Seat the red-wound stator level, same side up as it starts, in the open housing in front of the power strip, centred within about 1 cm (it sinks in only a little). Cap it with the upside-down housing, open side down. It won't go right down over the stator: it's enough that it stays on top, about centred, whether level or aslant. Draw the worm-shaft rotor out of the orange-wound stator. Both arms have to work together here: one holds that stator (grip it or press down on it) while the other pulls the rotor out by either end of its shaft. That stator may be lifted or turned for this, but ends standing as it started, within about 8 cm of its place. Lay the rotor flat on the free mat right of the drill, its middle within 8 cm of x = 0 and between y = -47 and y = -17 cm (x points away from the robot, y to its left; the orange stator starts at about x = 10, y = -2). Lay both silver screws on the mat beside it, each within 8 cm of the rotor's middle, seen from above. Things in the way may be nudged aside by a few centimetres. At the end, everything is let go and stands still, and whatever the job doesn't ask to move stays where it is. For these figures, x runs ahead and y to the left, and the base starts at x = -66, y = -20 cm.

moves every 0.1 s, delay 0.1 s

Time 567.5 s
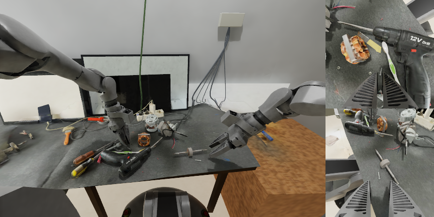C529 R558618363449584517533500594053e632533272 L453632388520598493464501407012e432498326 E500530

L501506498
L502507499
L502507500
L501507501
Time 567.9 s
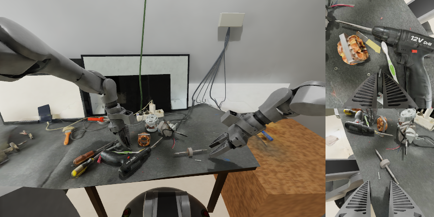C529 R558618363449584517533500594053e632533272 L453634387520598492464500407012e431499326 E500530

L501507502
L501504503
L501502502
L501501502
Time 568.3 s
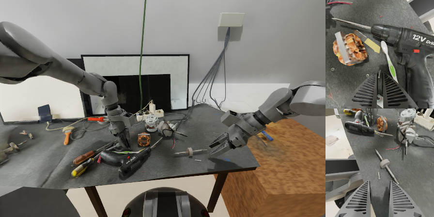C529 R558618363449584517533500594053e632533272 L453637386520598492464500407012e432501326 E500530

L501501502
L500501502
L501501502
L501501503
L501501503
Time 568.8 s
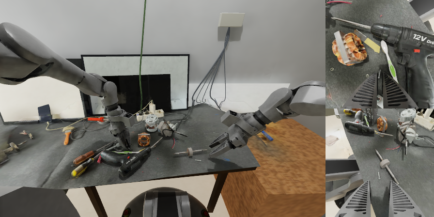C529 R558618363449584517533500594053e632533272 L453637386520598492464500407012e432501326 E500530

L501501502
L501501502
L501501502
L501501502
L500500500
hold
L500499500
hold
